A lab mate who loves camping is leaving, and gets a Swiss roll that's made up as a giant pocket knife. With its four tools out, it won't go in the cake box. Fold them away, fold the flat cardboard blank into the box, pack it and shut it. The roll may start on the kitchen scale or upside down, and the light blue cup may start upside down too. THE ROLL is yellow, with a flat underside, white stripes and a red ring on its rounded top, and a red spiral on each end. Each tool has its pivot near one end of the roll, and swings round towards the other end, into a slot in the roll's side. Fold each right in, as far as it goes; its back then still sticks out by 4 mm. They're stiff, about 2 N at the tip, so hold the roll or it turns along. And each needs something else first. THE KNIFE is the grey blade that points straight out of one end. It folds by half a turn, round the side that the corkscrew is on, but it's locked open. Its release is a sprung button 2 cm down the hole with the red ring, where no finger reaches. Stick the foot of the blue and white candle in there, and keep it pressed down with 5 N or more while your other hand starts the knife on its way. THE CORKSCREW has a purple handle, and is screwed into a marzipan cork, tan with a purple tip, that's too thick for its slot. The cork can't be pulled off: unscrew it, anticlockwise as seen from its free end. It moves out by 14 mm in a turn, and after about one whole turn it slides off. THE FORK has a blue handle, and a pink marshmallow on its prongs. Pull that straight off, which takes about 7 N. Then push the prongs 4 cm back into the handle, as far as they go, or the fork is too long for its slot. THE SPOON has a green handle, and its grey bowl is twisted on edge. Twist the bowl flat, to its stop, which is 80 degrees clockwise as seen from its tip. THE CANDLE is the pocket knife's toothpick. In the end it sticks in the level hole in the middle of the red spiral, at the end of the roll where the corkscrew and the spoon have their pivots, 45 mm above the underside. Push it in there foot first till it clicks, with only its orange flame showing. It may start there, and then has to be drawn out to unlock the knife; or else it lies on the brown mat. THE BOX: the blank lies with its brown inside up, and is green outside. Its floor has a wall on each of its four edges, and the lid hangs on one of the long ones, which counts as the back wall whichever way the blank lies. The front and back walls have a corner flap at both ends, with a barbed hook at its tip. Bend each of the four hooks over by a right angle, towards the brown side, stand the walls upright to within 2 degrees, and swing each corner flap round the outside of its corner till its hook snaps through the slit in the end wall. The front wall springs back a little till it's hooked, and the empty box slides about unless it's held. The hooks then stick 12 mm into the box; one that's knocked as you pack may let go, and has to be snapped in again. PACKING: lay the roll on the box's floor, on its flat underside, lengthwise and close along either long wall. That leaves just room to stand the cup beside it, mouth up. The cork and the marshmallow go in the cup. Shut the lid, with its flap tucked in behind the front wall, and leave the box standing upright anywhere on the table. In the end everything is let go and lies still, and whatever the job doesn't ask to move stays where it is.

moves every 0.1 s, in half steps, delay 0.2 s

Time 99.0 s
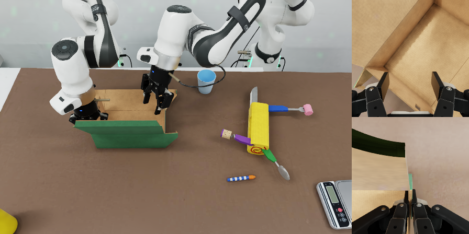C553 R427706383501599488400501498006e413588496 L479690397474591468437509577066e592598478

L520526430503484471511
L512550429503486474508
L506558440504488480508
L495572454505492488500
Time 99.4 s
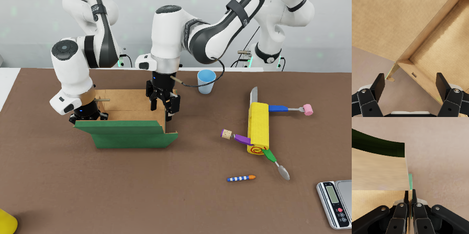C553 R427706383501599488400501498006e413588496 L488689388492593464434522572082e589600475

L486574467505494494500
L485570477505496497500
L484560481
L483550489
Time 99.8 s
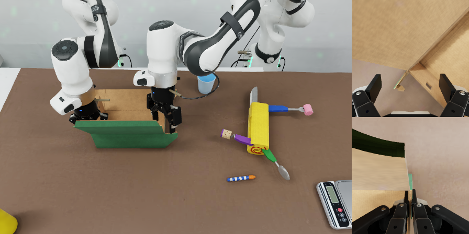C553 R427706384501599488400501498006e413588496 L490697381500594465433526569086e586605469

L481542492
L480538496
L481534497
L483534499
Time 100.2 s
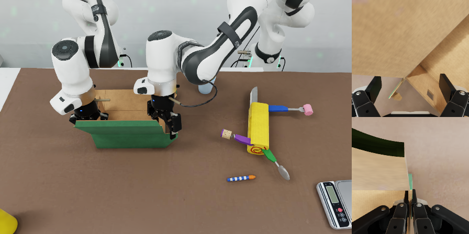C553 R427706383501599488400501498006e413587496 L490703380501594466433526569086e584608467

L483534499
L484536500
L484532500
L487526500
